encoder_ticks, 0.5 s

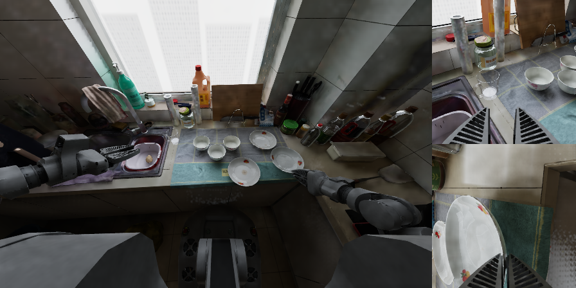R joints -95 -8 39 -130 124 -32 -49, 360 -387 53, 70 11 -71, -70 -11 -71, 6. L joints 97 24 -59 -138 -26 42 -59, 375 381 227, 74 -41 -53, -48 -88 0, 31. Base. Head 0 49. Camera 50 25 650, 65 0 -76, 1 -100 0
964,1961,2496,574,3460,1678,1485,6,3151,2317,1379,477,1750,2529,1379,31,0,0,2048,2048,2610

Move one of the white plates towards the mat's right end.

1003,1971,2482,563,3448,1715,1439,0,3151,2317,1379,477,1750,2529,1379,32,0,0,2048,2048,2609
